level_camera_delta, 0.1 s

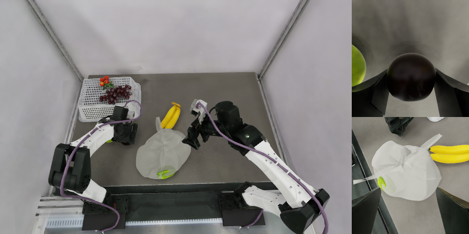R 57 695 325, -82 48 32, 44 16 88, 87. L -249 931 386, 5 95 31, 99 0 -16, 62. Camera 969, 1 87 49, 100 -1 0

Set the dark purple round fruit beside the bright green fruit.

R445569477521462477500 L500507496496501501466
